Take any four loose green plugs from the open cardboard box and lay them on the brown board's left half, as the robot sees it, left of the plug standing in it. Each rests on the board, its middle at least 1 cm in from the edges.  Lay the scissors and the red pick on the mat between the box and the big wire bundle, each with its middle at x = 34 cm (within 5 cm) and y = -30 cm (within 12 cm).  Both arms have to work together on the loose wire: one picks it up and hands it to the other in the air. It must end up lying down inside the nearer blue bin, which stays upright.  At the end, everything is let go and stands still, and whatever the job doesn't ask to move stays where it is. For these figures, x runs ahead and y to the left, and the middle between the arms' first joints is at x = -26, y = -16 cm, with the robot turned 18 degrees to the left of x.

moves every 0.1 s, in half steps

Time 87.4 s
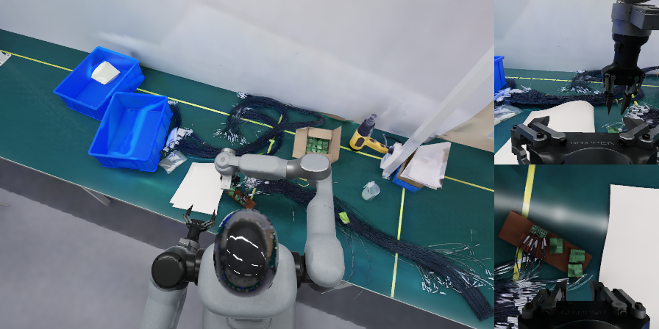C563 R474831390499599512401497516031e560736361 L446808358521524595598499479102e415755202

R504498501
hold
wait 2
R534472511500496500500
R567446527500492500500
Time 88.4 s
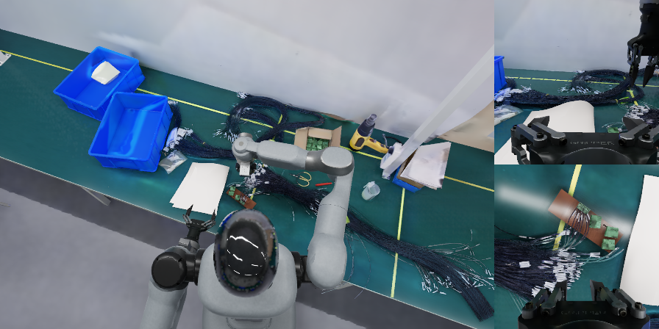C563 R494815398500599511400499507031e575720358 L446808358521524595598499479102e415755202

R566470528
R539482516
R541486516500496500500e522460489
R555482520498492499500e527454485
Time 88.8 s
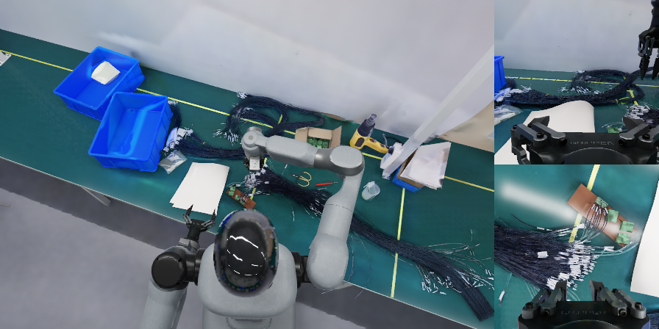C563 R503812402499600510400499503031e582715356 L446808358521524595598499479102e415755202

R577476535501496496500
R545488522
R544492520500498500500
R558492523498494499500e524476484
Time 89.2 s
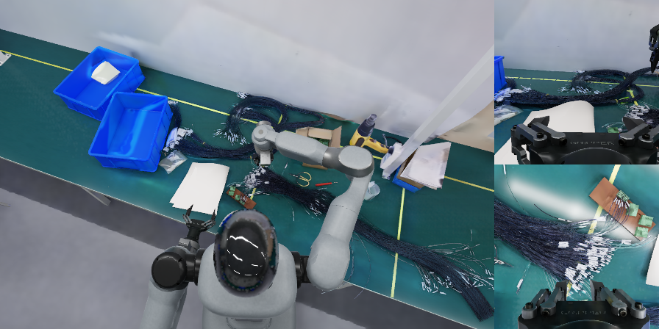C563 R514809406499600510400499500031e587711353 L446808358521524595598499479102e415755202

R575488534499496497500e529470481
R547492523
R545496522500500500500
R557496525500496500500
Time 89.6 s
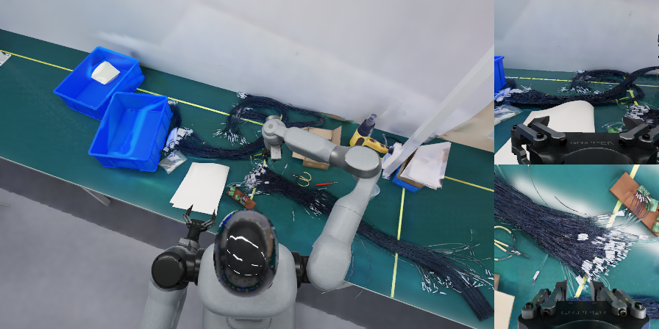C563 R524808410500600509400500496031e591708350 L446808358521524595598499479102e415755202

R577496533501496498500
R546498520
R546498520500500500500e512488492
R557500525498496499500e506470490
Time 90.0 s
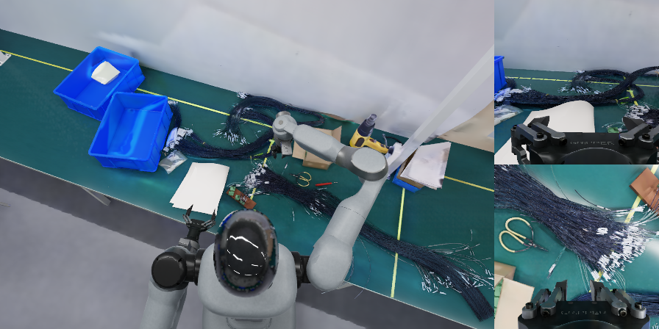C563 R534807415500600508400500493031e593705348 L446808358521524595598499479102e415755202

R579498534499496497500
R551498523
R575488528502498490500e386360494
R584494531500496494500
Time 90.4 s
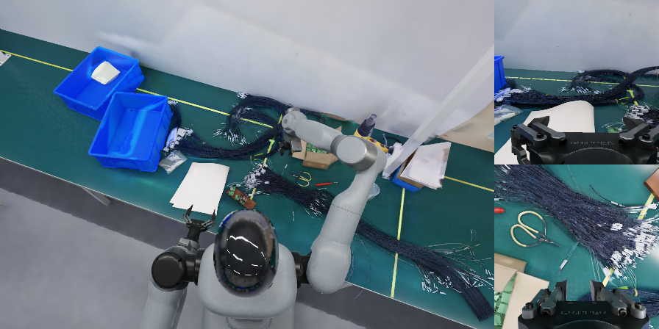C563 R542808418496600507401497490031e579684347 L446808358521524595598499479102e415755202

R598494535502494490500
R578492527502498490500
R564494523500498494500e437492507
R559500526499494497500
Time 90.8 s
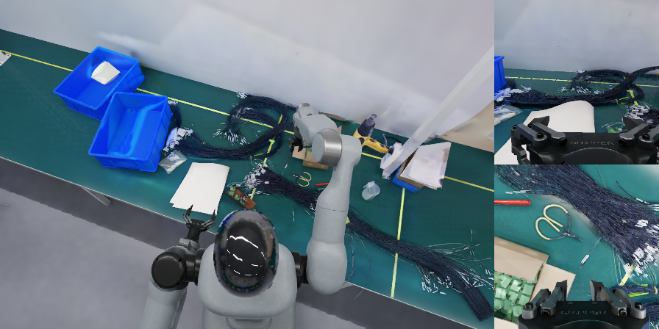C563 R555808423499600507401500486031e560676348 L446808358521524595598499479102e415755202

R582500533500496494500
R552502521
R548502519499498497500
R555504524498494499500
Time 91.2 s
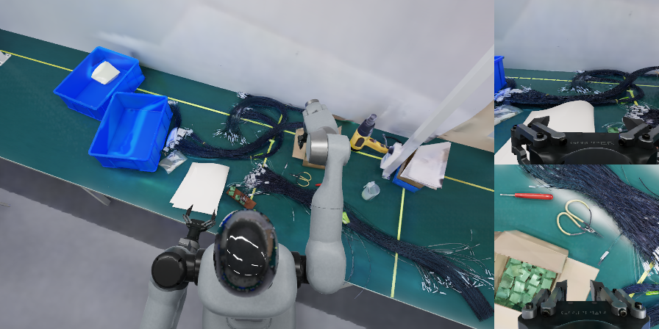C563 R566808428500600506401501483031e556679351 L446808358521524595598499479102e415755202

R578506531500494496500
R548504521
R546504518501498498500
R557506525498496499500
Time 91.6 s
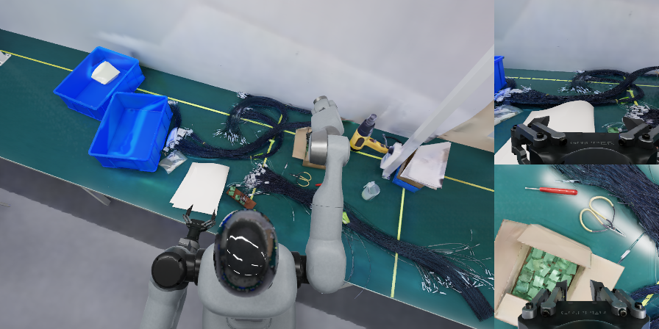C563 R576809432500600506402501479031e558685354 L446808358521524595598499479102e415755202

R569510527498498499500e516546519
R552506521
R536504517501498498500
R536504517
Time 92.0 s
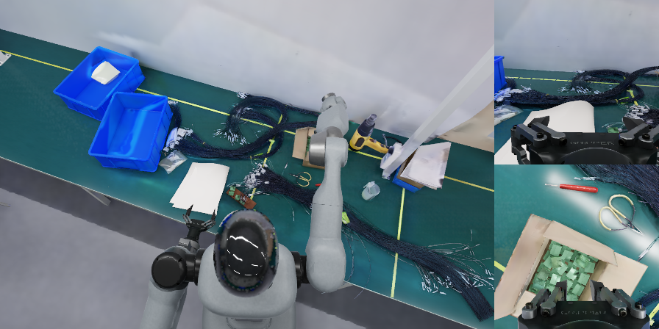C563 R586810436501600505403502477031e560692356 L446808358521524595598499479102e415755202

R535506514501498498500
R532504511
R524502510
R520502508500498500500
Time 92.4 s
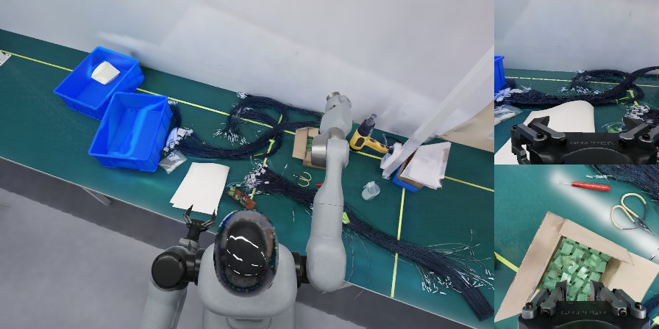C563 R591811438502600506403503476031e562696357 L446808358521524595598499479102e415755202

R517502507
R515502506
R516502504
R516504504
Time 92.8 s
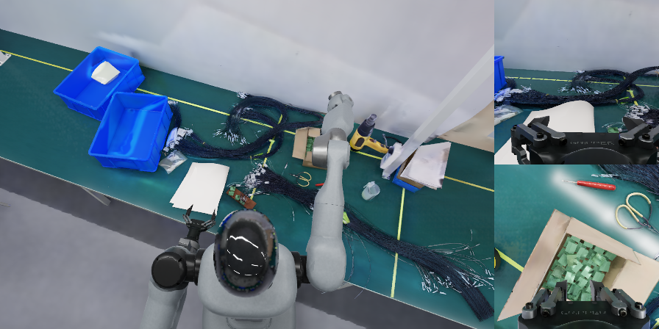C563 R593811440501600506403503475031e563699358 L446808358521524595598499479102e415755202

R516504504498500499500
R510502502
R506500500
R504500500
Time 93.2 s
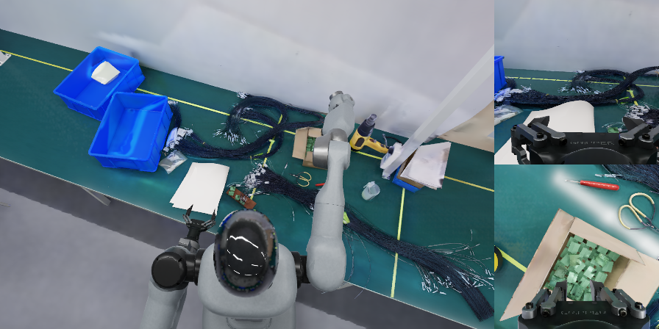C563 R594812440501600505403503475031e564700358 L446808358521524595598499479102e415755202

R504500500
R504500500
hold
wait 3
R502530501500498500500
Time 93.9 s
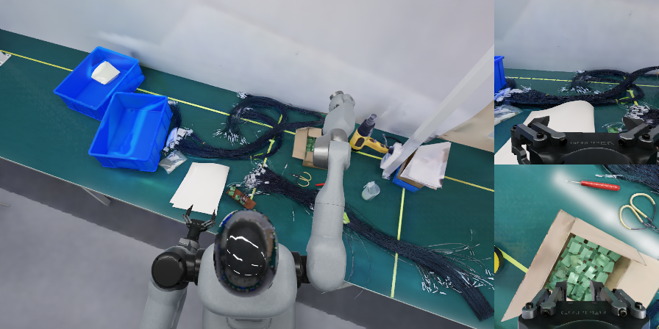C563 R595812440502600506403503475031e565701358 L446808358521524595598499479102e415755202

R502560501500496500500
R501568498498494499500
R497566501e534542501
R498564506502494501500e542544497
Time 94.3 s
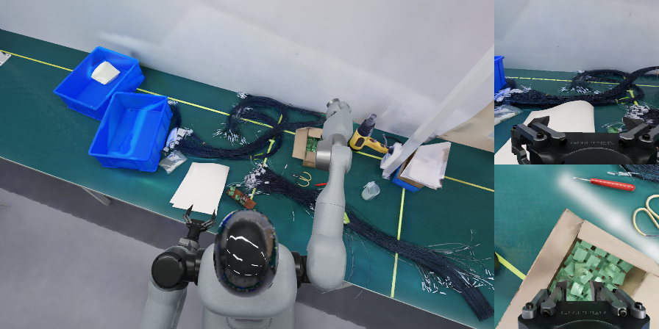C563 R597826440504600504404505471031e568710359 L446808358521524595598499479102e415755202

R488562504502496505500
R492552503
R498542506
R498534506502498501500e520534497
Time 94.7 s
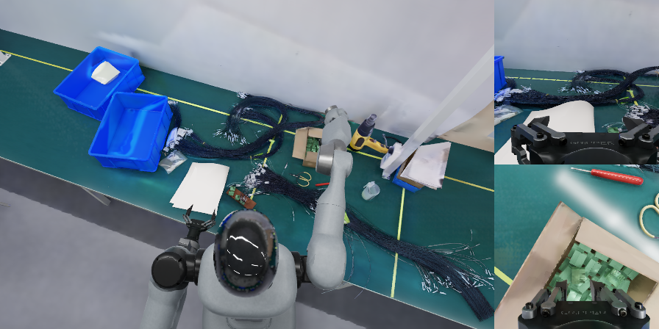C563 R596836440503600505405504469031e571718360 L446808358521524595598499479102e415755202

R498528506e521528496
R489520506
R494516504
R497514503
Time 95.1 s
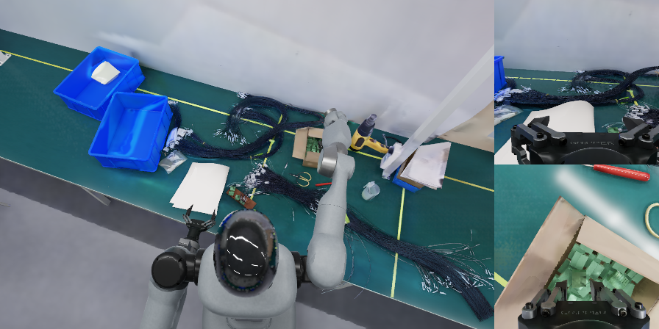C563 R596840440502600505405504469031e573722359 L446808358521524595598499479102e415755202

R497512503500498500500
R497510503
R497508503
R497510503
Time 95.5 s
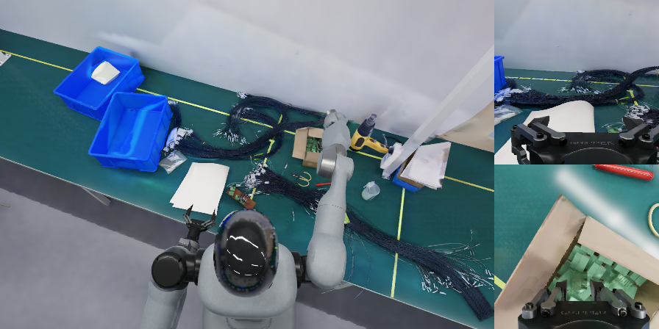C563 R596842440502600505405504469031e573725359 L446808358521524595598499479102e415755202

R495510502
R495506502
R494500504
R494498504
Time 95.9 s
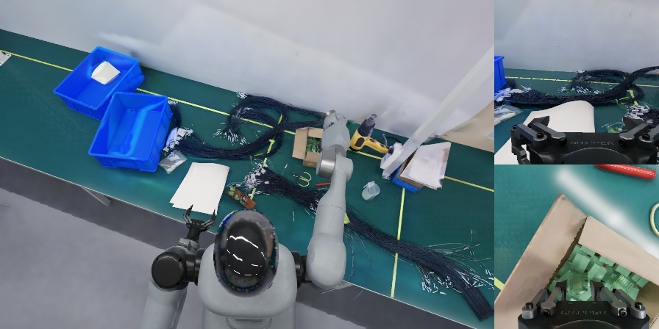C563 R596843440502600505405504468031e573726359 L446808358521524595598499479102e415755202

R495500502
R495500502
R495500502
R497500503
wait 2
